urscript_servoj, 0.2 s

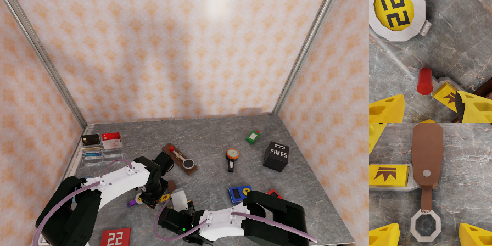R joints 69 108 49 -1 35 43, 225 24 15, 67 19 -72, 28 -96 1, 54. L joints -33 104 67 -52 0 -94, 258 111 43, 1 -1 -100, 84 -54 1, 46. Camera -49 8 800, 69 -3 -72, -6 -100 -1
servoj([1.2008, 1.8770, 0.8571, -0.0143, 0.6065, 0.7496]) # right
rq_move(106) # right
servoj([-0.5830, 1.8210, 1.1780, -0.9105, 0.0001, -1.6418]) # left
rq_move(129) # left

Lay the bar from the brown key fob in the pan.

servoj([1.2190, 1.8337, 0.8530, -0.0596, 0.6086, 0.7635]) # right
rq_move(110) # right
servoj([-0.5738, 1.8122, 1.1944, -0.9525, -0.0089, -1.6517]) # left
rq_move(130) # left
